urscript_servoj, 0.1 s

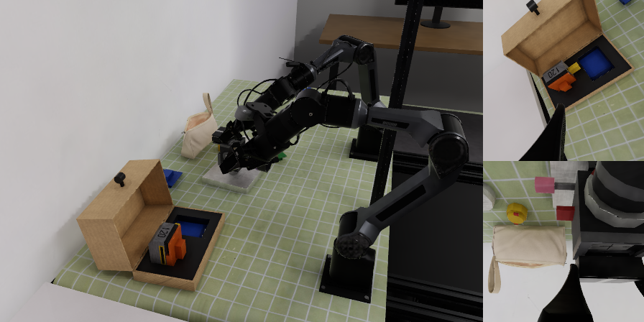R joints 51 113 -86 -47 50 -101, 395 -8 153, 71 -7 -70, 9 100 -1, 60. L joints 0 55 -52 0 48 32, 259 307 253, 71 -2 -70, -36 -87 -34, 81. Camera 0 1059 745, 27 -81 -52, -95 -32 0
servoj([0.8886, 1.9690, -1.4995, -0.8231, 0.8640, -1.7584]) # right
rq_move(102) # right
servoj([-0.0009, 0.9653, -0.8999, 0.0004, 0.8444, 0.5548]) # left
rq_move(49) # left

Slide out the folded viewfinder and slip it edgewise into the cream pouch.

servoj([0.8278, 2.0262, -1.6124, -0.7711, 0.8592, -1.8742]) # right
rq_move(207) # right
rq_move(48) # left
